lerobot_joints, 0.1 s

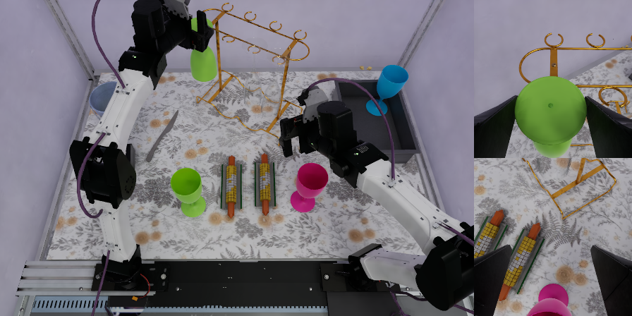R joints 27 69 54 -15 0 4, 330 -138 207, 77 38 -51, 41 -91 -5, 90. L joints -13 114 117 -10 18 2, 570 122 362, 85 -51 -11, -51 -86 -1, 75. Camera -173 11 945, 50 1 -86, 1 -100 -1
{"right_j1.pos": 26.8, "right_j2.pos": 69.1, "right_j3.pos": 53.8, "right_j4.pos": -15.2, "right_j5.pos": 0.5, "right_j6.pos": 3.7, "right_grip.pos": 99, "left_j1.pos": -12.9, "left_j2.pos": 113.9, "left_j3.pos": 116.7, "left_j4.pos": -9.7, "left_j5.pos": 18.5, "left_j6.pos": 2.0, "left_grip.pos": 82}

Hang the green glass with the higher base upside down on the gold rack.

{"right_j1.pos": 32.4, "right_j2.pos": 67.7, "right_j3.pos": 52.7, "right_j4.pos": -14.3, "right_j5.pos": 0.1, "right_j6.pos": 2.7, "right_grip.pos": 100, "left_j1.pos": -12.9, "left_j2.pos": 113.9, "left_j3.pos": 116.7, "left_j4.pos": -9.7, "left_j5.pos": 18.5, "left_j6.pos": 2.0, "left_grip.pos": 67}
